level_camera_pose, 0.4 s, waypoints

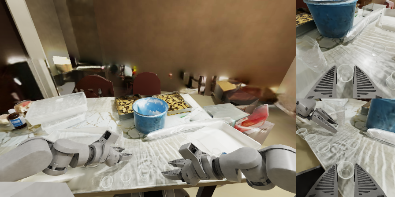R 91 549 346, -56 71 43, 61 0 79, 52. L -116 547 432, 42 70 57, 81 0 -59, 52. Base. Camera 586, 0 46 89, 100 0 0
R523637337444571543561500579052 L471637358542570557581500441052 B500500500

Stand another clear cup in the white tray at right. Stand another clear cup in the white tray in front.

R523636337444571543561500579045 L471635358542570558580501441046
